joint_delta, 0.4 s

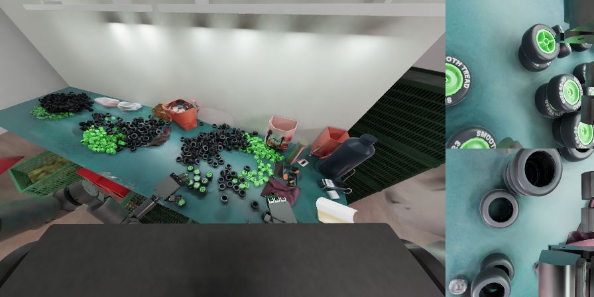R joints -148 101 -130 113 40 33 94, 244 -271 100, 1 -1 -100, -87 50 -1, 60, tips -59 -57 142, -74 -125 141, -51 -145 140, -6 -90 64. L joints -121 -66 -125 -60 -98 -95 32, 389 253 90, 7 -15 -99, 97 -24 10, 59, tips -57 77 132, -67 141 127, -47 171 130, -11 105 32. Torso joints 114. Base. Camera 59 -1 847, 66 -1 -75, 0 -100 0

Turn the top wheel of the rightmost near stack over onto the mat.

R500500500500500500500502t500499500i500501500m500500500r500500500 L466420503713707564297503t500500500m500500500r500500500
